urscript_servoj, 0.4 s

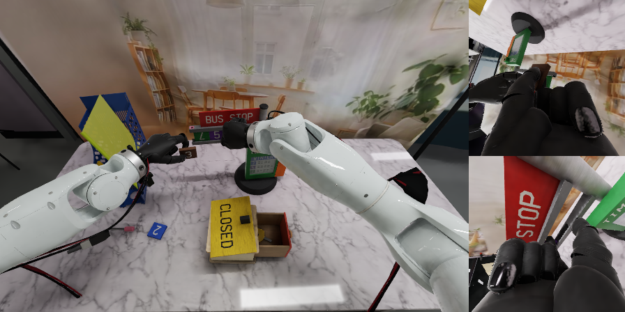R joints -40 -61 35 -90 -128 -37 -9, 601 -24 272, 63 -9 -77, -25 -96 -9, 54, tips 4 -103 205, 11 -173 203, -3 -121 122, 12 -123 89, 27 -118 103. L joints 58 -30 -38 -106 13 8 4, 520 132 257, 22 -80 -56, 98 16 15, 7, tips -3 132 210, -14 145 195, -22 118 121, -8 119 114, 8 117 107. Camera 90 -12 704, 68 0 -73, 0 -100 0
servoj([-0.6904, -1.0638, 0.6123, -1.5631, -2.2313, -0.6467, -0.1488]) # right
rq_move(106) # right
set_thumb([0.004, -0.103, 0.205]) # right
set_index([0.011, -0.173, 0.203]) # right
set_middle([-0.003, -0.121, 0.122]) # right
set_ring([0.012, -0.123, 0.089]) # right
set_little([0.027, -0.118, 0.103]) # right
servoj([1.0076, -0.5172, -0.6684, -1.8569, 0.2321, 0.1327, 0.0743]) # left
rq_move(236) # left
set_thumb([-0.003, 0.132, 0.210]) # left
set_index([-0.014, 0.145, 0.195]) # left
set_middle([-0.022, 0.118, 0.121]) # left
set_ring([-0.008, 0.119, 0.114]) # left
set_little([0.008, 0.117, 0.107]) # left

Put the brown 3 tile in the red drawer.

servoj([-0.6888, -1.0934, 0.6051, -1.5570, -2.2333, -0.6559, -0.1275]) # right
rq_move(97) # right
set_thumb([0.005, -0.104, 0.205]) # right
set_index([0.011, -0.172, 0.203]) # right
servoj([1.0577, -0.5280, -0.5992, -1.9656, 0.4101, 0.1988, 0.1663]) # left
rq_move(255) # left
set_thumb([-0.004, 0.132, 0.210]) # left
set_index([-0.014, 0.146, 0.195]) # left
